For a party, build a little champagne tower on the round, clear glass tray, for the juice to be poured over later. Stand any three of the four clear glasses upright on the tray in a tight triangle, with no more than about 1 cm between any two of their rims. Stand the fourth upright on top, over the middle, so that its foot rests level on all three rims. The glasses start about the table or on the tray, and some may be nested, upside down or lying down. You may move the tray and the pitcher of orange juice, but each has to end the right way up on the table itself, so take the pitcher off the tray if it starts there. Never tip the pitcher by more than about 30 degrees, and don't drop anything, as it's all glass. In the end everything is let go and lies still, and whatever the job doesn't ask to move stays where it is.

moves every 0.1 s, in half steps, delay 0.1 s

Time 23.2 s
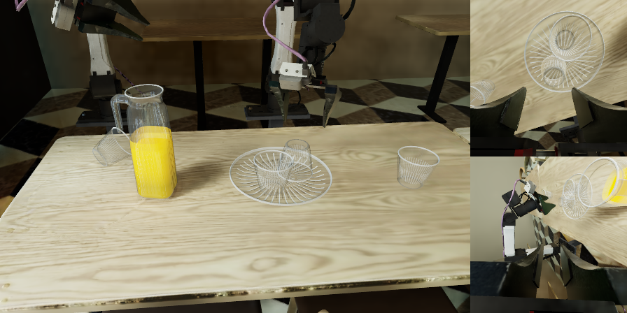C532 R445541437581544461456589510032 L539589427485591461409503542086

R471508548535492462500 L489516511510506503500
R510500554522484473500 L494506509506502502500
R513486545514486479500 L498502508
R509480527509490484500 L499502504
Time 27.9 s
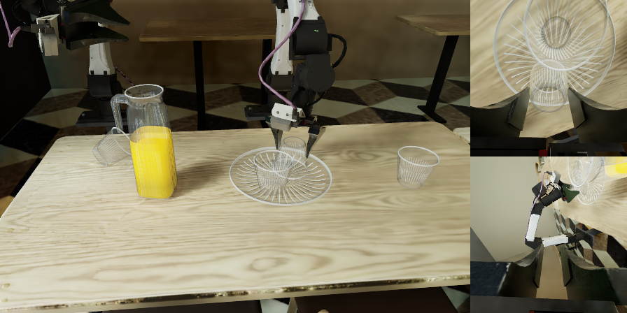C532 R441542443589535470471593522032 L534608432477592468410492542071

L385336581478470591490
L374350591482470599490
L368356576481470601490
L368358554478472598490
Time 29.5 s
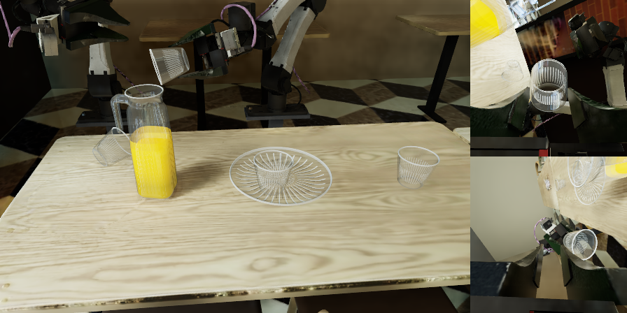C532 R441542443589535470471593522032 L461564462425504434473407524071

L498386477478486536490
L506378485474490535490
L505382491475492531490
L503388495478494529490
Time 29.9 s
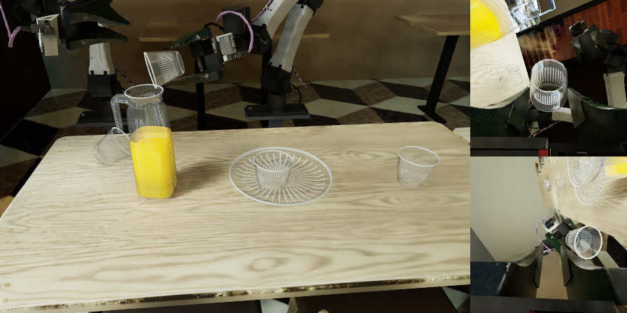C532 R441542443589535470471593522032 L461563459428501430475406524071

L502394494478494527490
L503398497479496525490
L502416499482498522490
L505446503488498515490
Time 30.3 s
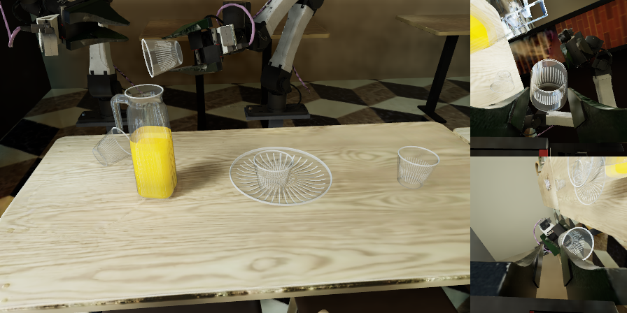C532 R441542443589535470471593522032 L461553458430490429483406530071

L503474503494500507490
L501494502
L500504500
L498506499
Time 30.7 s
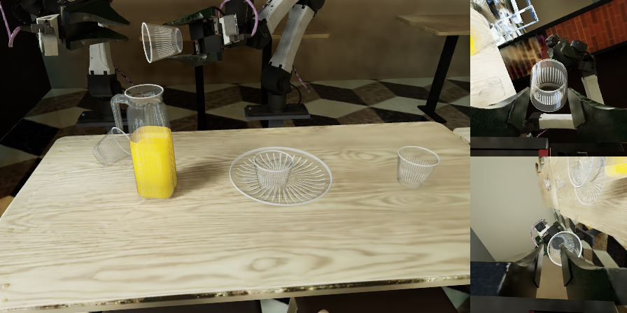C532 R441542443589535470471593522032 L461549458431485429487406533071

L498506499
L498506499
L498508499
L500508500
L500510500
L500510500
L498508499
R518492501499504502500 L498508499
R537486500499510502500 L498508501
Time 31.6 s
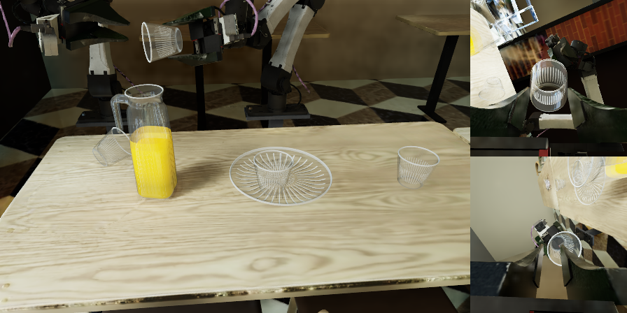C532 R441542442588535469471593523032 L461549458431485429486406532071

R558486515498508501500 L499506502
R570484533494504500500
R563484542492500498500
R556490540494500498500
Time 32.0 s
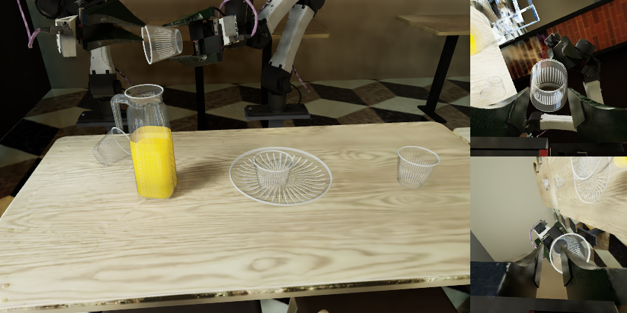C532 R450543446588537470470592524032 L461550458431486429486406532071

R534490521
R516488509494504498500
R502486499492506500500
R502486501492504500500
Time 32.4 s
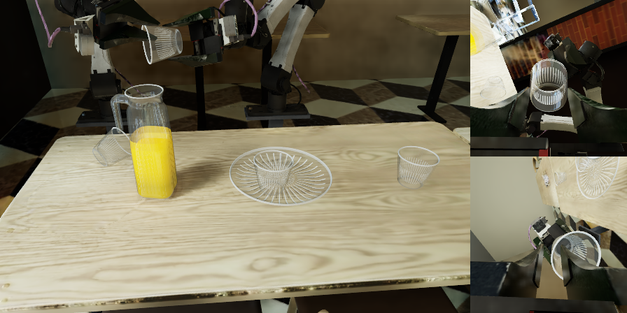C532 R455543449588537471470592525032 L461550458431486429486406532071

R501486504492502500500
R502486507492500498500
R502488507494500498500
R503492505
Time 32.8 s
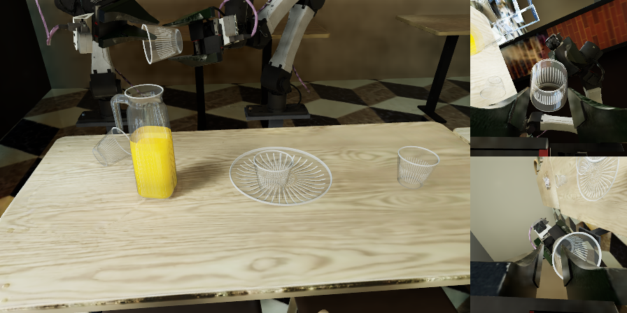C532 R455542450588536469470593522032 L461550458431486429486406532071

R501498502498500499468
R500502500500500500468
R500498500500500500484 L498506501
R499494498498500499494 L495512503
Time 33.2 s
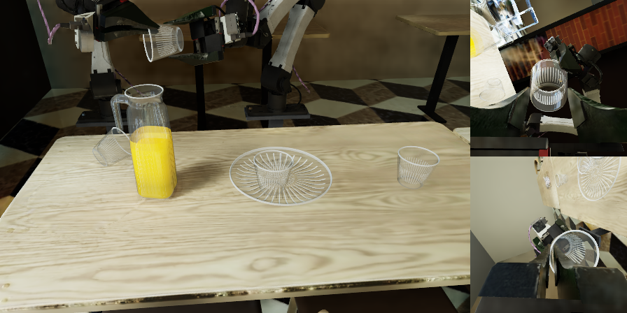C532 R456542450588536470470593523007 L462548458432485428486407533071

R499494498498500499494 L495512503
R499494498498500499494 L495510503
R499494498 L495510503502502499517
R500494500 L495510503502502499518
R500494500 L496510501502502499516
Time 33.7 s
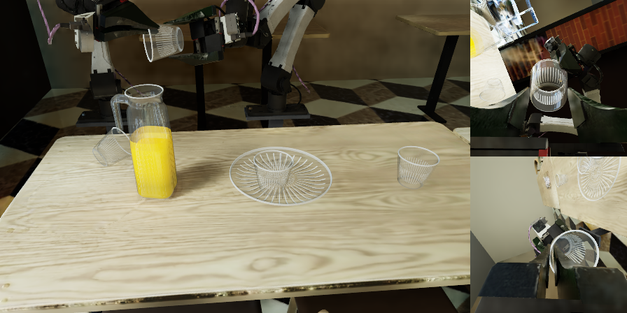C532 R456542450588536469470593523007 L462548458432485429486407533078

R500494500 L499510496
R499494502 L502510494
R501494502 L502510494
R501494502 L502510494
R501494502 L520528510508502492500
R499494502 L538544527512508487500
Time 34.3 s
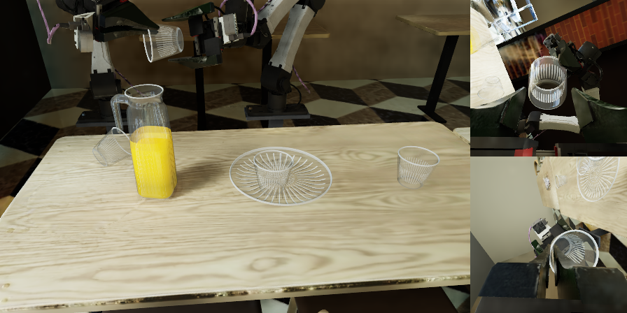C532 R456543450588536469470593523007 L461549459430485430487406533086

R501494502 L569548552514512487500
R501494502 L593544564513512489500
R501494502 L601538564513510489500
R499496502 L601538556516508488500
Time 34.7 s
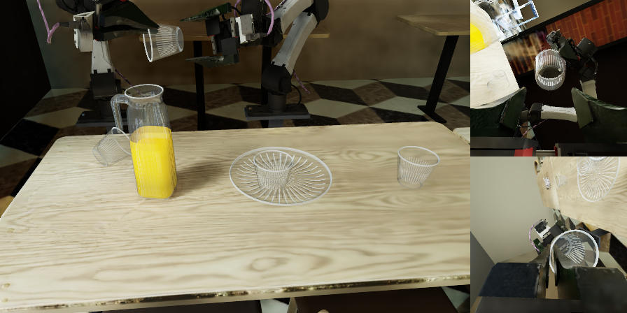C532 R456542450588536469470593522007 L473549465429486431487407533086

R487504480485498508494 L592552537523506483460
R472510457471496517494 L581564524528504481460
R512534456450484532494 L570576510535502476461
R556568467441472544494 L566568509535502476484
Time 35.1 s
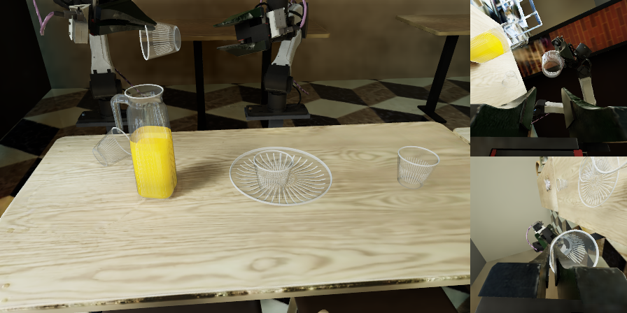C532 R454540446587535466467594511007 L492550468434490426481407530045

R609594486431456556494 L571558506534500474491
R635598482417450563494 L574546503530498473500
R639594467404450563494 L591550493535492470500
R639592459398452564494 L603558486541488470500
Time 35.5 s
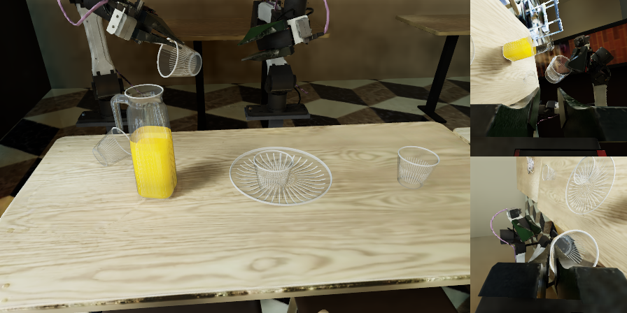C532 R476552447585548480447577465007 L510559462444512418466407509033

R637590454394452563494 L626556478546482469500
R637590452392450564494 L635554476548480469500
R639588454395450561494 L642554478550478468500
R640588457397450559494 L646556481552476466500
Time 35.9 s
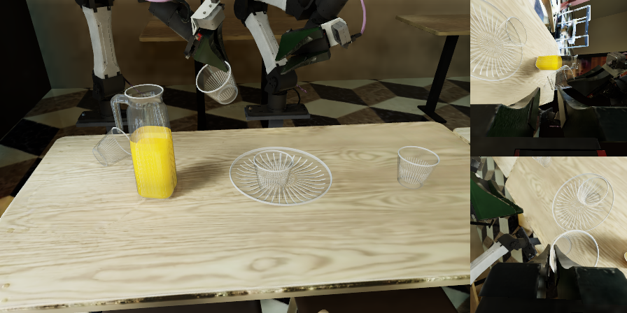C532 R503563445577560480452535419007 L535565453463539416454413480033

R630580464410458550494 L652558483555474465500
R618572469421466541494 L656560484557470464500
R565578474445480535494 L659558485557470464500
R521584475463492529494 L661558487559468464500
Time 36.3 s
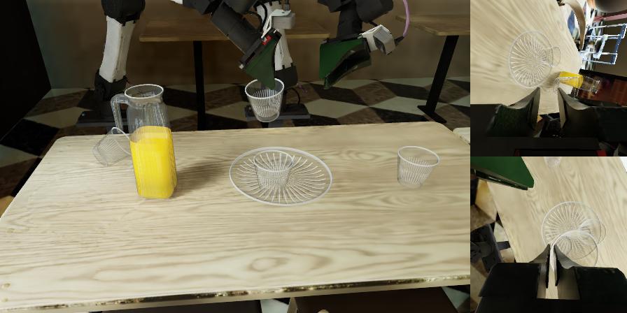C532 R527572445573564477473496404006 L561573445484564425448430452033

R491566473475502522494 L664556490561466465500
R487546472481506516494 L663556494563466467500
R489538472486506513494 L663554496563464467500
R490532475487506511494 L662554498562464469500
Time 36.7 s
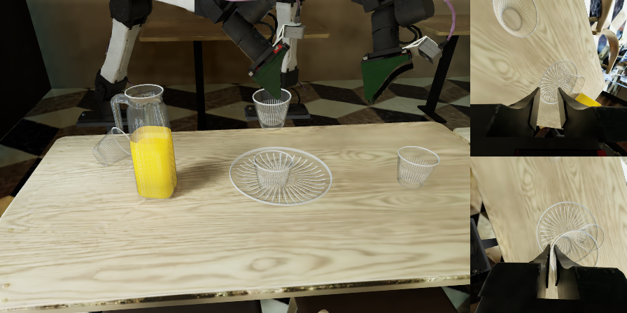C532 R527576445570567475475489404006 L584580438504580440447451431033

R492532477489506510494 L657548486553468471500
R492532477489506510494 L650544474545470473500
R493532480492506508494 L597552493538478483500
R493528486494506507494 L546562514533486494500
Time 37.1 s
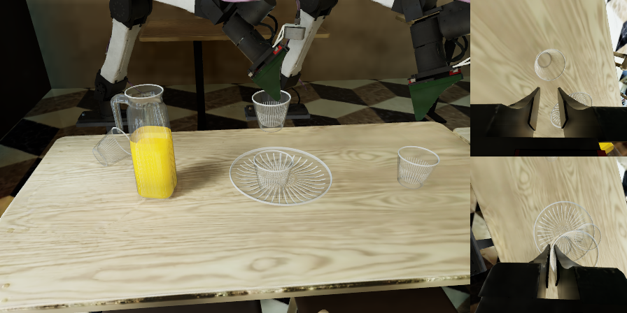C532 R527577444569567472475486404006 L610587429525587457452473417033

R496518491497504505494 L508548533527490501500
R499506496 L499528529518494503500
R501496498 L495520526515496504500
R502492501 L491520525514496504500
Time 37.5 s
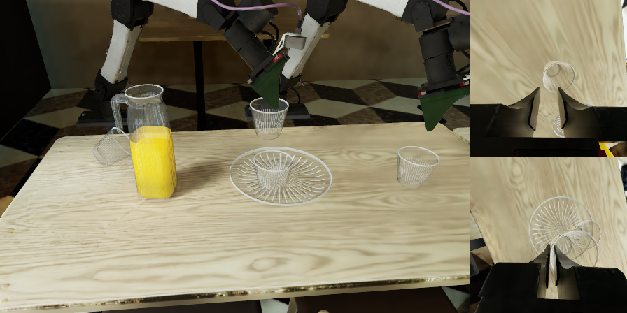C532 R526581442566569469473483405006 L614592429530589464455480413033

R502492501 L491518525514496504500
R502492501 L492520523513496506500
R502492501 L490518522513498506500
R502492501 L489518518511498505500
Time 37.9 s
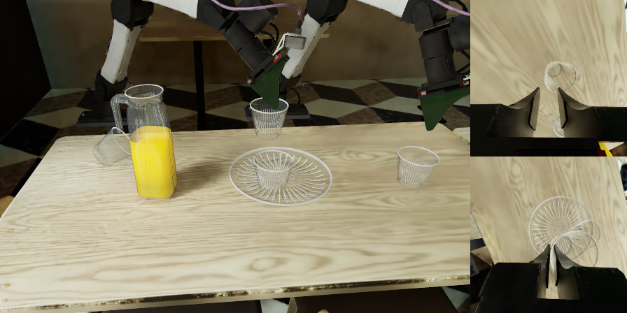C532 R526581442566569469473483405006 L614592430530589467456482412033

R502492501 L493514512507500504500
R502492501 L494510507
R502492501 L495508503
R502494501 L498506501
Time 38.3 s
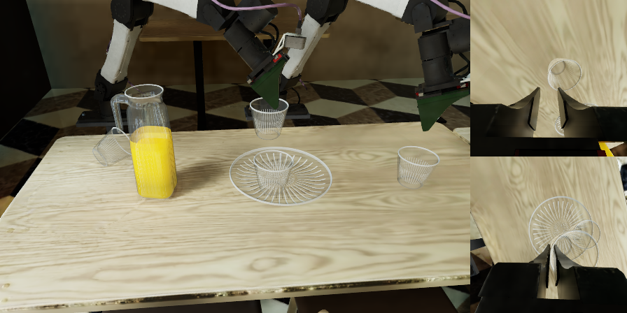C532 R526581442566568469473483405006 L613593432529591470456485411033

R501494502
hold
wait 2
R502514499499500498494 L506520487497500497500
R507530498497500495494 L512540478493500494500
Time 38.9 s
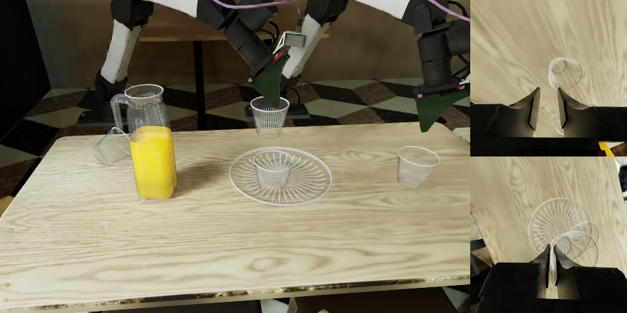C532 R526580442566568469473483405006 L613595432528591471456485411033

R504562499 L511564476493500494500
R498590501500500500494 L512572472491500494500
R495598505 L509564473493500494500
R499590502500500500494 L509556475493498494500
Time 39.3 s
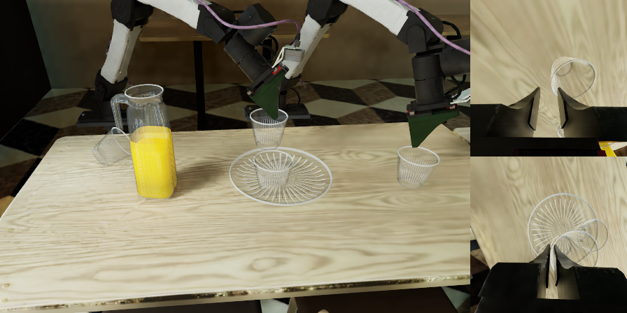C532 R526590442566569469473483405006 L611606433525593473456486411033

R500578500500500500495 L513526474491498494500
R499572502501500502494 L516506477490498491500
R497554503 L520494480490498491500
R495538503 L517492484492498492500
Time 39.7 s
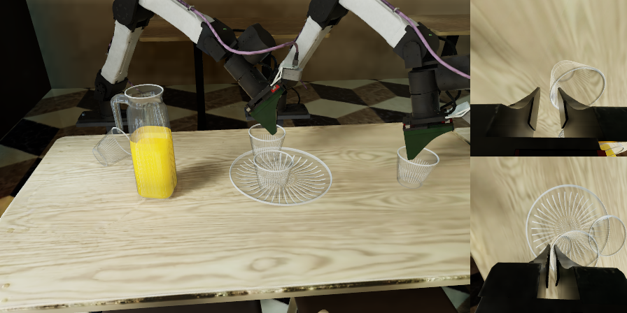C532 R526600442565569469473483405006 L610613432525593473456486411033

R495528503 L514490485493498494500
R495524505 L514490485493498494500
R493526504 L511490489493498494500
R492528506 L511490490495498495500
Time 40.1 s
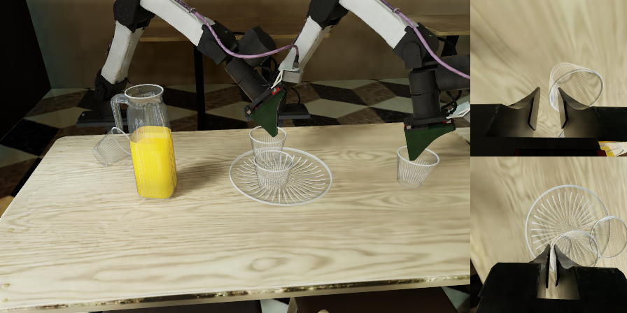C532 R526600442566569469473483405006 L611613431527592471456485411033

R492524506 L508492494497500497467
R495516503 L503494497499500498467
R499508502 L502494499498500499485
L500496500
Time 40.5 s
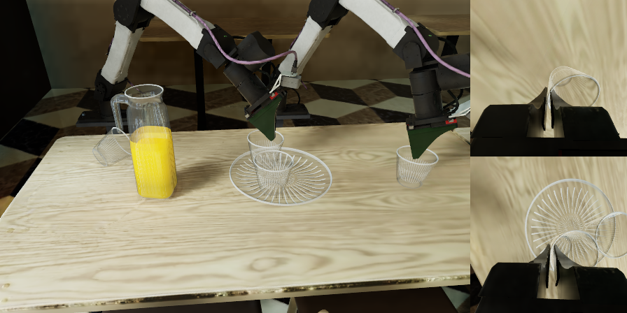C532 R525603442565570469473483405006 L612612430528591471457485411005

L500496500
hold
R499510502 L498496499
R499516502
R499514502
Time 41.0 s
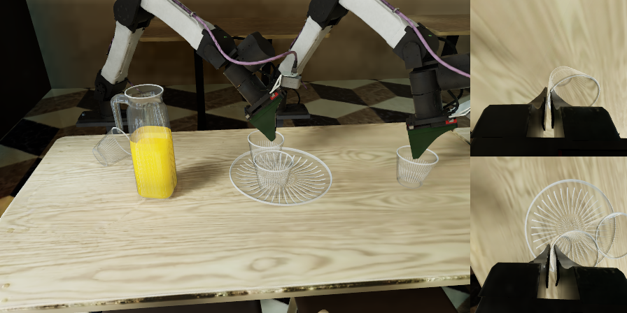C532 R525604442565570469473483405006 L612612430528591471457485411005

R500510500
R500502500500500500519 L492474508503504503496
R499502502500500500519 L481452516507506506496
R498504501500500500515 L453414512507520506496
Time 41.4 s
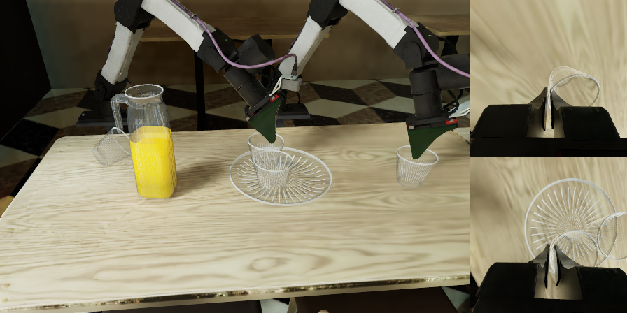C532 R526604442566568469473483405024 L611612431527592472457486411005

R493508504 L429378504501532502496
R482490512506502510500 L390358493496548499496
R474466520507502514500 L358346489492560498496
R472416519504508507540 L338358488492570500496
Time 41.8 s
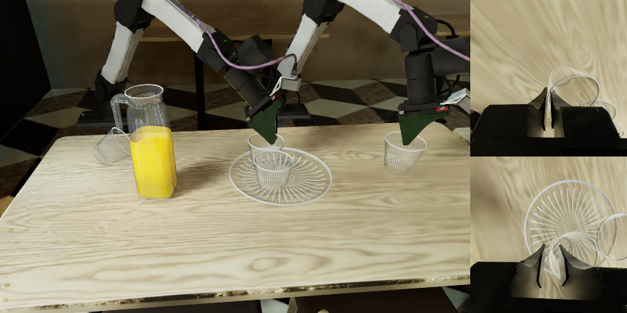C532 R525605443564570470473483405024 L599598431522593470441488420005

R474366518500514500540 L332380492494572500496
R422352527499524496540 L330406494496574501496
R370352536499532496524 L327420495494574500496
R322378539502538501517 L330442492492572500496
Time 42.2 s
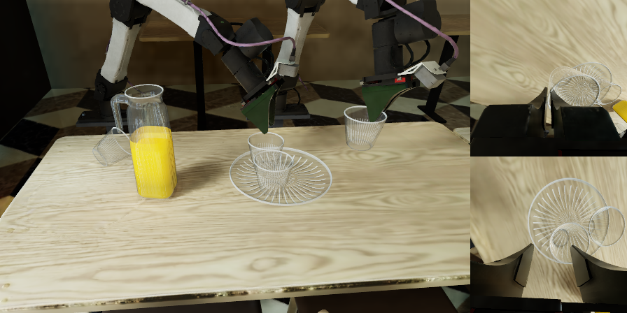C532 R517590446563570465467483407082 L574584427510592461416487447005

R304408535504540507505 L336460493491568502496
R304430522506542510500 L381498510499548504496
R299442510507544512500 L424526521505530505496
R297440500507544512500 L468522520503514505496
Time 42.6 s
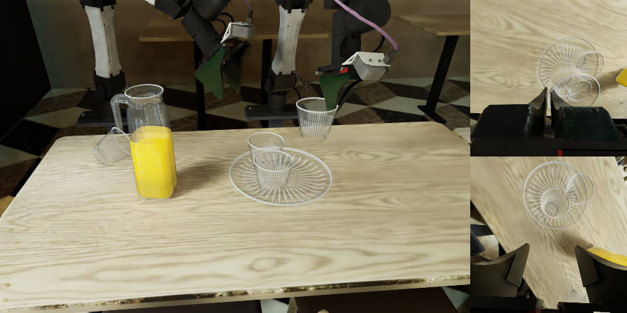C532 R491575451557569455452483414087 L552584426498592461405486474005

R298438498507544512500 L490500508496506501496
R303436495508540510500 L495480495489506501496
R305442493510538511500 L494476492487504501496
R309444486510536511500 L495476497489504501496
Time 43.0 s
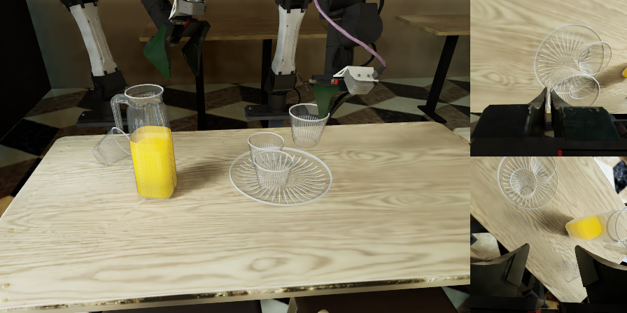C532 R463562447546568443434483427087 L552587428497593463404487474005

R320438483508534508500 L492476498489504501496
R333424474505532503500 L494480498491504502496
R345418469502530501500 L494488498495504503496
R379432480500522500500 L496498499
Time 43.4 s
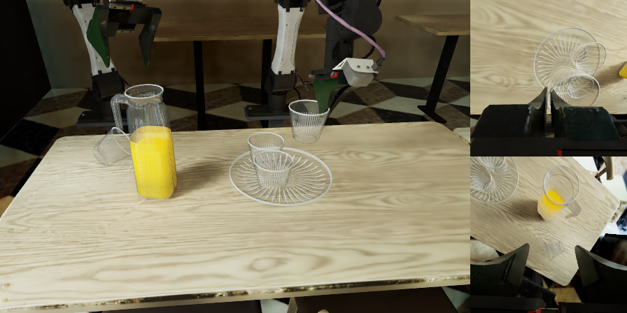C532 R435551438529568433417482447087 L551584428496591459404485476005

R413452493502514501500
R458480511508502502500
R483494518508496502500
R492498521508496500500
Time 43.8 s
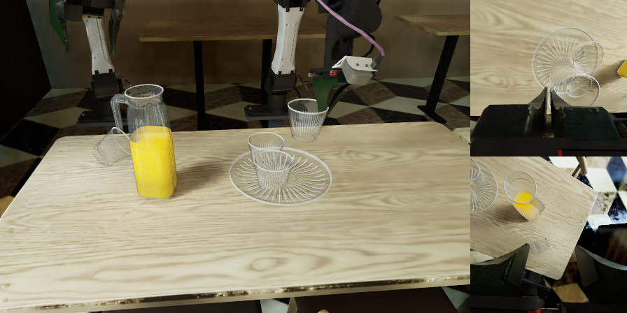C532 R425546434523567430414481453087 L550584428495591459404485477005

R494496521506496500500
R492496521506498500500
R493494519
R493494517
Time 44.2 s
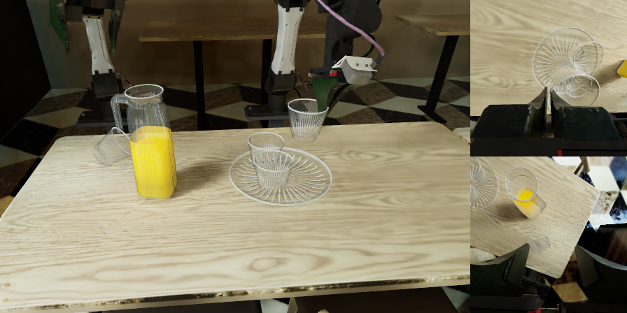C532 R424546435524568431414482452087 L550584428495591459404485477005

R495494511
R496498507
R497498503
R499496502
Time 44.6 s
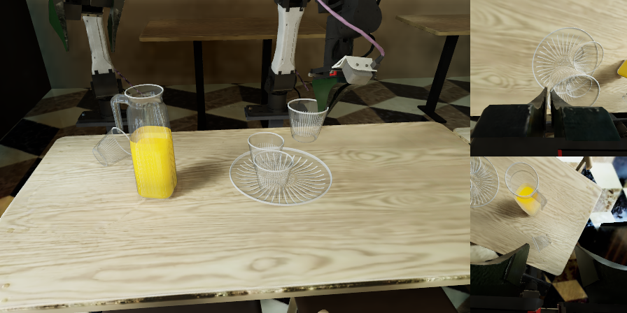C532 R424546437524570433414483451087 L550584428495591459404485477005

R500496500
R500494500
R500494500
R500496500
hold
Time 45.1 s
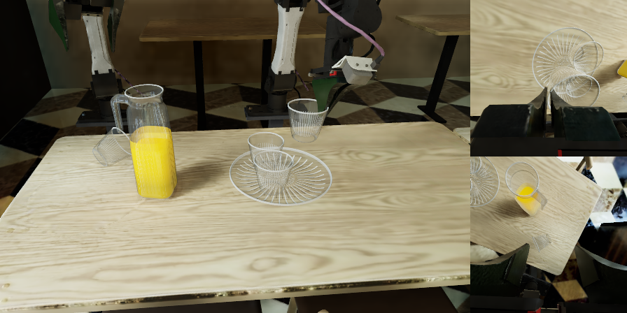C532 R424545437524570433414483451087 L550584428495591459404485477005

hold
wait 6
L501518488494498498496
L502538476490498497496
L499570479490498497496
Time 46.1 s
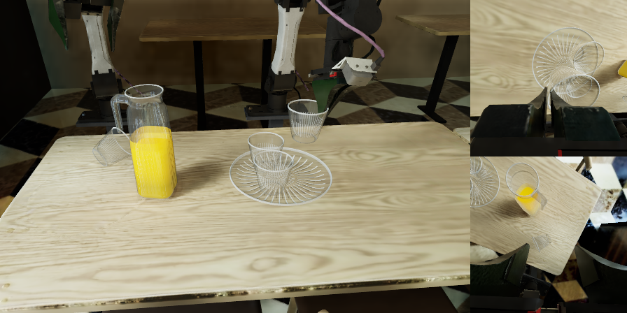C532 R424545437525569432414483452087 L551585427495591459404485477005

L498592485492500498496
L497596489494500498496
L499590489494498498496
L499574487496498499496
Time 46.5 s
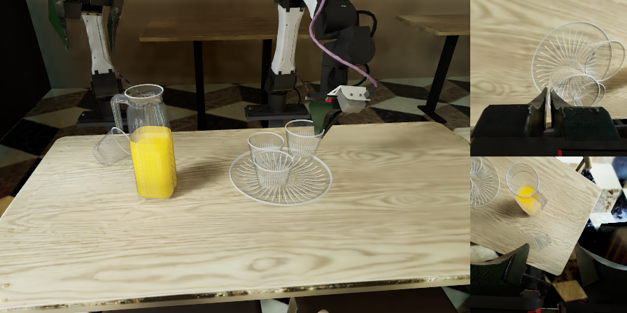C532 R424545437525569432414483452087 L550601429495592461404485477005

L500562494499498498496
L500538492
L500520494
L500510494
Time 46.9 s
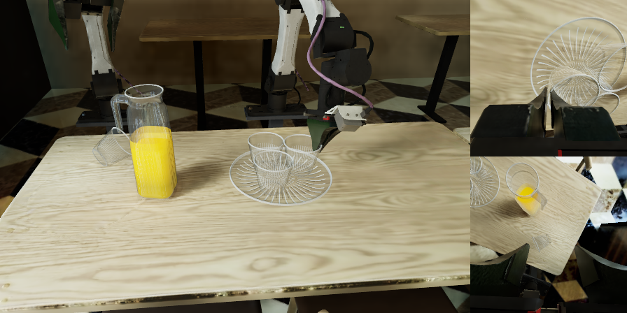C532 R424545437525569432414483452087 L550608428495592461404485477005

L499510496
L498510499
L498510501
L498508501
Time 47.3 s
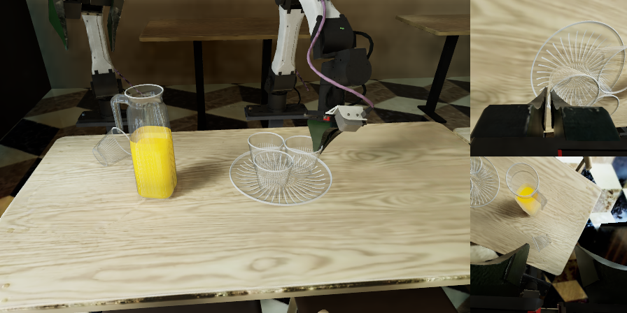C532 R424545437525569432414483451087 L550608428495592460404485477005

L498504499
L499508498
L501514498
L500514500
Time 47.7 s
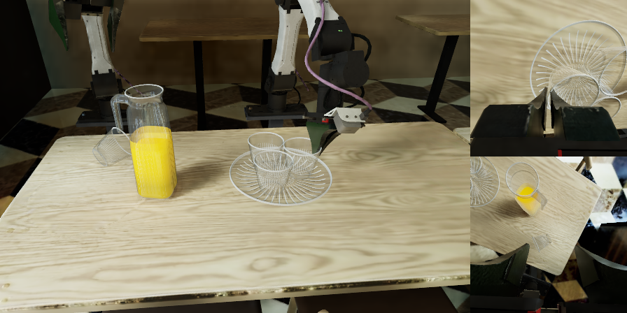C532 R424545437525569432414483451087 L550610428496591460404485476005

L502508501
L500506500500500500520
L499506502500500500520
L501506502502500501516
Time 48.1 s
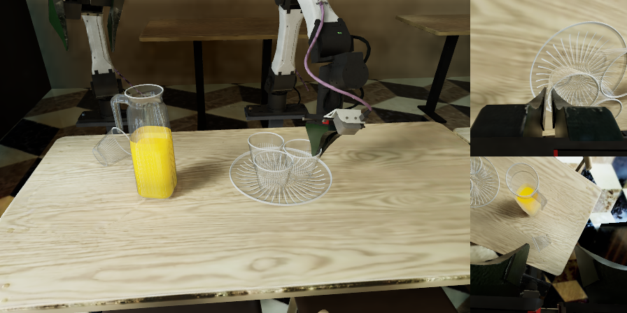C532 R424545437525569432414483452087 L550610427496591459404485476015

L500506506
L500506508
L500506506
L501480519508502500500
L504456530512504501500
L510410511496512491509
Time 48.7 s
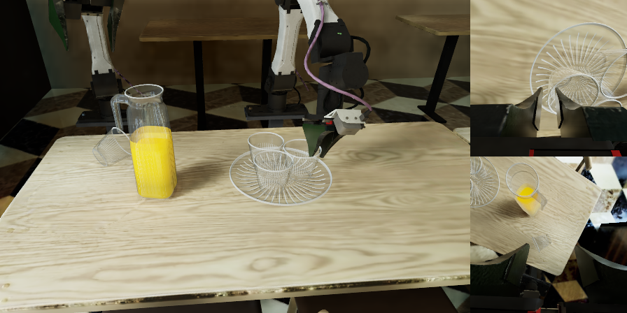C532 R424545437525569432414483452087 L550610428496591460404485476023

L513366481477518479509
L465368491460540464505
L417386515450560454500
L364420542447580444500
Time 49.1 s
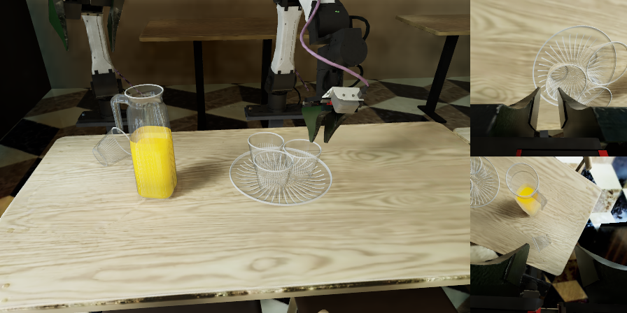C532 R424545437525569432414483452087 L547598428499588452401492488032

L353442546443586441500
L361446531435584439500
L365440516429580442500
L363436511423580446500
